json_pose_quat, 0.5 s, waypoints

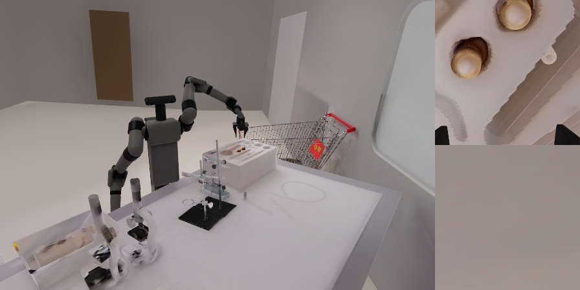R 213 -396 -319, 53 -22 -82, 27 -87 41, 89. L 74 534 262, 0 0 -100, -45 -89 0, 52. Base. Camera 1629 -491 874, -82 45 -34, 48 88 0
{"right": {"position": [0.213, -0.396, -0.319], "rotation": [0.169, 0.936, 0.187, 0.248], "gripper": 0.089}, "left": {"position": [0.074, 0.534, 0.262], "rotation": [0.001, 0.973, -0.232, -0.002], "gripper": 0.052}, "base": [0.000, 0.000, 0.000]}

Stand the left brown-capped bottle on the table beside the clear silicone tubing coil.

{"right": {"rotation": [0.169, 0.936, 0.187, 0.247]}, "left": {"gripper": 0.051}, "base": [0.022, -0.005, -0.027]}
